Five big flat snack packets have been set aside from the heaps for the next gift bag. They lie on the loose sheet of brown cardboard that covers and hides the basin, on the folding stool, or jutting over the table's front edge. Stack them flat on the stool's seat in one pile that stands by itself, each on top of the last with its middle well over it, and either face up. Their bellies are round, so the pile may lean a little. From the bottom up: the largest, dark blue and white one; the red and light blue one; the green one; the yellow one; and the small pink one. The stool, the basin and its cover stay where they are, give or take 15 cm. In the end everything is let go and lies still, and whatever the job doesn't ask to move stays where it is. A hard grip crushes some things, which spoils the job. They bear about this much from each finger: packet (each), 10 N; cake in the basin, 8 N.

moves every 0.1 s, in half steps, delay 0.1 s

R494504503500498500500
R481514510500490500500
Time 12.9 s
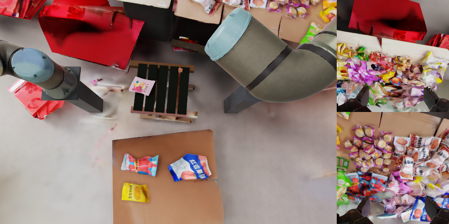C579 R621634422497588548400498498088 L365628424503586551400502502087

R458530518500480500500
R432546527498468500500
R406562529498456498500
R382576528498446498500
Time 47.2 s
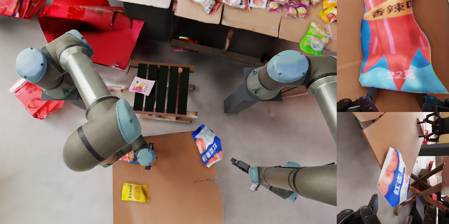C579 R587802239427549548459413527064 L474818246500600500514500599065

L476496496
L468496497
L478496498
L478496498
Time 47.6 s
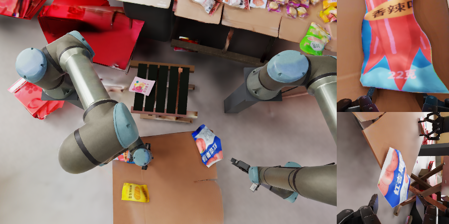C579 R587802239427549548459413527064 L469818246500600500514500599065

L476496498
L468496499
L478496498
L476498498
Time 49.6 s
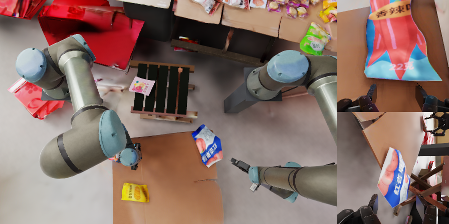C579 R587802239427549548459413527064 L457811246500600500514500599065

L500464498
L500464500
L498464498
L498472498
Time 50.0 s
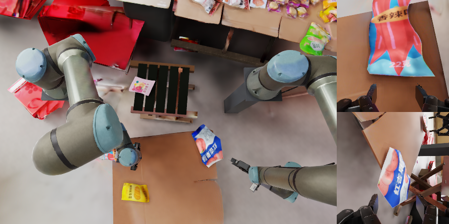C579 R587802239427549548459413527064 L457805246500600500514500599065

L500472498
L500470498
L500464498
L498464500
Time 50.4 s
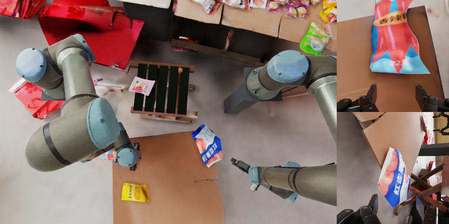C579 R587802239427549548459413527064 L457800246500600500514500599065

L498464500
L498472498
L500484498
L500496498
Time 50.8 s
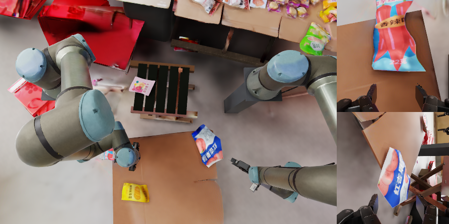C579 R587802239427549548459413527064 L457795246500600500514500599065

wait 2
L498498498
L498498496500494500500
L497498494500488500500
L495500490500482500500
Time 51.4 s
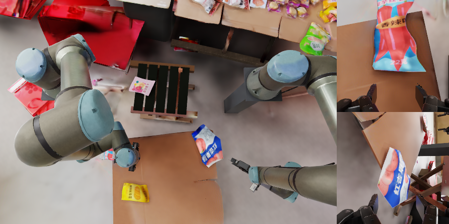C579 R587802239427549548459413527064 L457795246500600500511500599065

L495502486500476500500
L492502483500470500500
L492504483500464500500
L488504481500462500500
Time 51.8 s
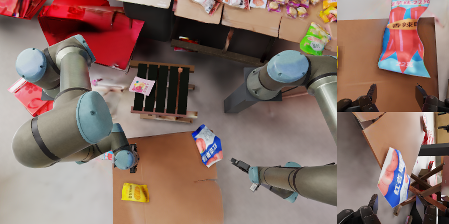C579 R587802239427549548459413527064 L456795243500600500493500600065

L488506479500458500500
L486506477500454502500
L486506477500452502500
L484506477500450502500
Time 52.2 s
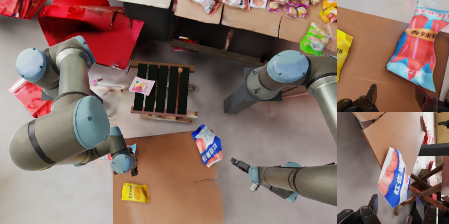C579 R587802239427549548459413527064 L453796239500600500465500594065

L484506476502448500500
L484508476502446500500
L484506476502448500500
L482508478500448500500
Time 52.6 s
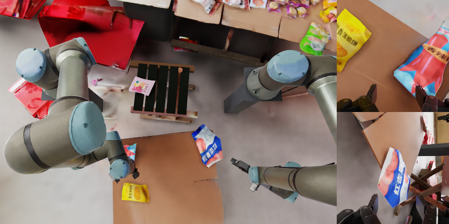C579 R587802239427549548459413527064 L450796234500600500436500577065

L482506476500450500500
L482506478500450500500
L484506477500452500500
L484506479500454500500
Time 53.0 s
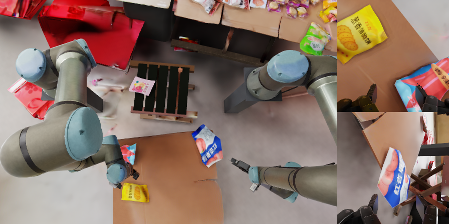C579 R587802239427549548459413527064 L447797230500600500415500553065

L486506481500458500500
L486504483500462500500
L486506485502466500500
L489504487502472500500
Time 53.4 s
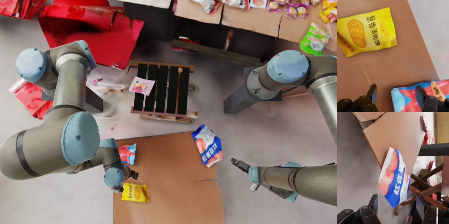C579 R587802239427549548459413527064 L445797227500600500405500532065

L491504491500478500500
L493504495500484500500
L496504496500490500500
L496504498
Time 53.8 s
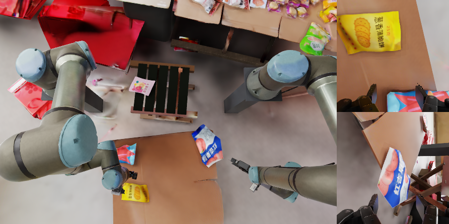C579 R587802239427549548459413527064 L444798225500600500402500518065

L498502500
hold
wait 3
L498502498500494500500
L497504494500486500500
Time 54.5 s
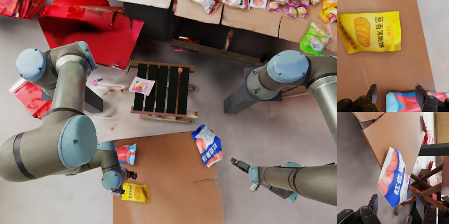C579 R587802239427549548459413527064 L443798225500600500401500517065

L495504488500476500500
L492504485500472500500
L490506481500466500500
L490508479500460500500
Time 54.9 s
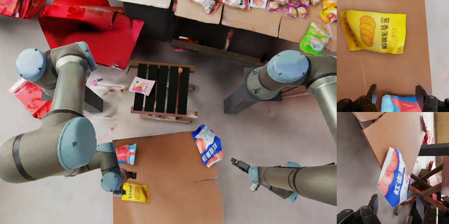C579 R587802239427549548459413527064 L442799223500600500400500500065

L490508477500454500500
L487508475500452500500
L485508473500448500500
L483508474500446500500
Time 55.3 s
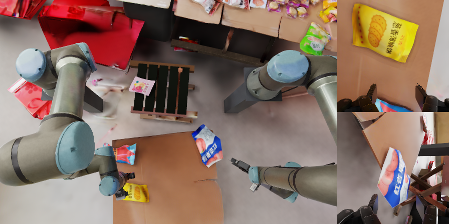C579 R587802239427549548459413527064 L440800218500600500405500470065

L483508472500444500500
L483510472500444500500
L481510472500442500500
L481510474500442500500
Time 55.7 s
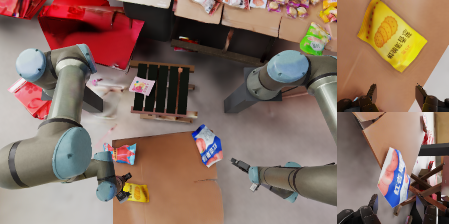C579 R587802239427549548459413527064 L437802213500600500422500438065

L481508472500444500500
L481508474500448500500
L482508476500450500500
L484508477498452500500
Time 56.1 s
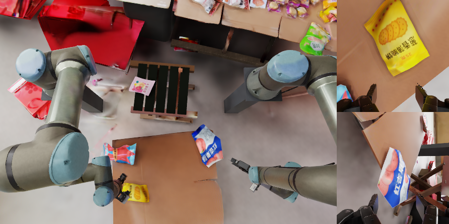C579 R587802239427549548459413527064 L433804209500600500447501415065

L486508479498456500500
L486506481500462500500
L486506483500468502500
L488504485500472502500
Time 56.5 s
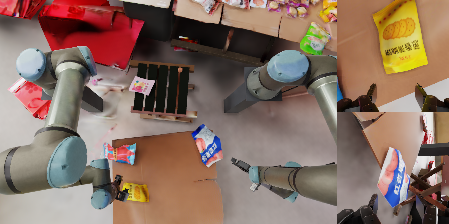C579 R587802239427549548459413527064 L431805205500600500471500404065

L493504491500480500500
L495502492500488500500
hold
hold
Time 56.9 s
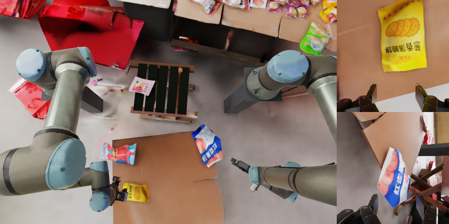C579 R587802239427549548459413527064 L430805204500600500480500402065

hold
hold
hold
L502512500500500500460
L504524500500500500460
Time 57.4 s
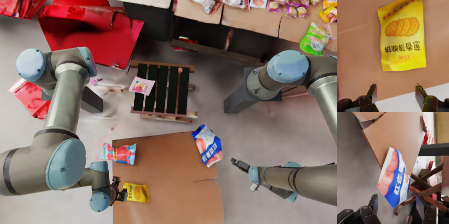C579 R587802239427549548459413527064 L430806204500600500480500402064

L504532500500500500461
L504530500500500500478
L504530500500500500493
L502532500
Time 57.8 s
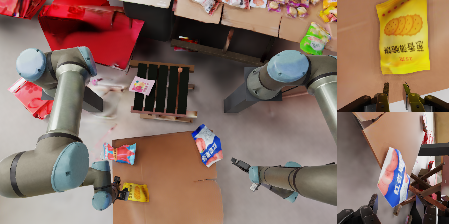C579 R587802239427549548459413527064 L431812204500600500480500402025

L500522500
L500516500
L500514498
L504514498
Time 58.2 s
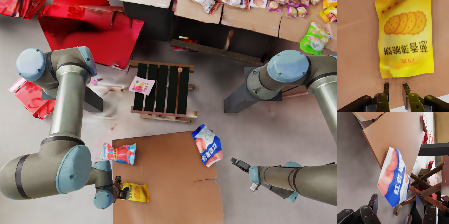C579 R587802239427549548459413527064 L431815204500600500480500402024

L506510497
L514504497
L518502496
L523500506500514500500
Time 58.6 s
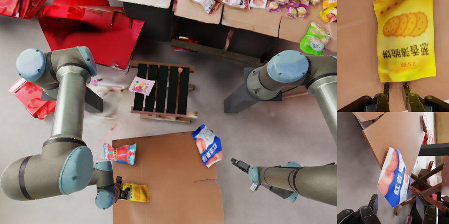C579 R587802239427549548459413527064 L433817203500600500480500402024

L524500516500526500500
L520500518500528500500
L522500516500528500500
L524500516500530500500
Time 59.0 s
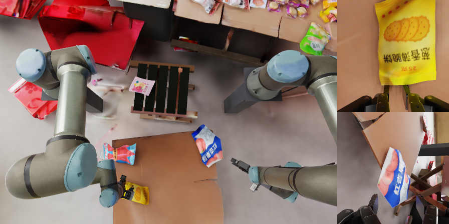C579 R587802239427549548459413527064 L436817206499600500465500406024

L522498516500528500500
L521498514500528498500
L525498512500530498500
L525498510500528500500
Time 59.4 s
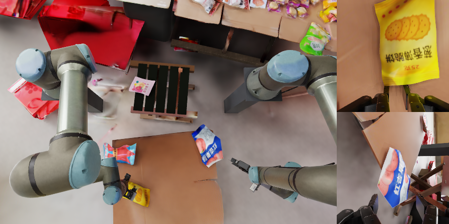C579 R587802239427549548459413527064 L441817208500600500447500415024

L525498510500528500500
L527498507500530500500
L527498505498528500500
L526498503498528500500
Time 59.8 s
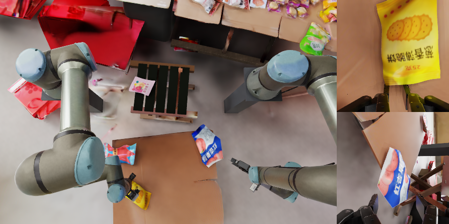C579 R587802239427549548459413527064 L445817210500600500434500425024

L526500503500532500500
L524500504500528500500
L526500503500528500500
L528500501500530500500
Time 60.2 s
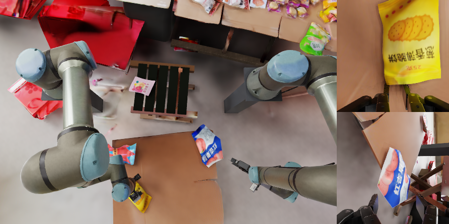C579 R587802239427549548459413527064 L450817211500600500421500439024

L526500499500528500500
L526500499500528500500
L526500499500528500500
L526500497500528500500
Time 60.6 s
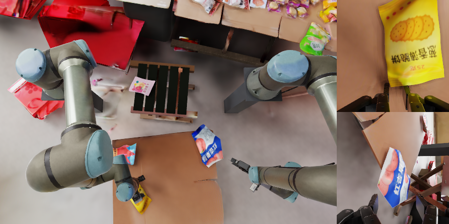C579 R587802239427549548459413527064 L455817211500600500410500456024

L522500496500524500500
L522500496500524500500
L522500496500524500500
L518500496500520500500
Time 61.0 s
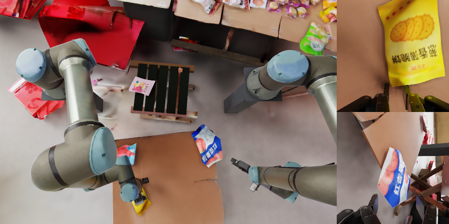C579 R587802239427549548459413527064 L459817210500600500404500470024

L516500494500518500500
L514500495500516500500
L514500495500516500500
L512500497500514500500
